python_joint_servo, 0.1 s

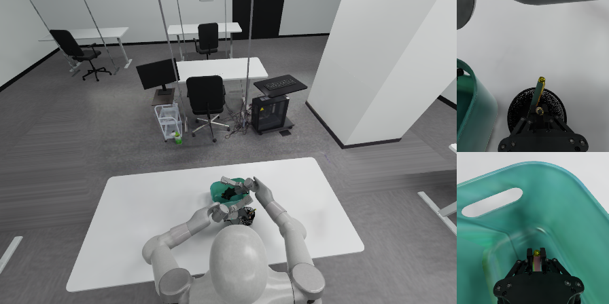R joints 61 9 -62 -43 22 23 53, 576 66 55, 15 69 -70, 98 -22 0, 13. L joints -53 29 72 -101 -63 48 2, 418 -90 96, 28 -67 -68, -89 -44 6, 10. Camera -74 37 1202, 68 -1 -73, -3 -100 -1
right.servo_j([1.070, 0.154, -1.091, -0.754, 0.378, 0.399, 0.925])
right.gripper.move(0.013)
left.servo_j([-0.924, 0.506, 1.252, -1.770, -1.106, 0.829, 0.030])
left.gripper.move(0.010)

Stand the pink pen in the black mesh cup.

right.servo_j([1.067, 0.152, -1.091, -0.752, 0.377, 0.395, 0.921])
right.gripper.move(0.000)
left.servo_j([-0.922, 0.508, 1.255, -1.767, -1.102, 0.824, 0.026])
left.gripper.move(0.000)
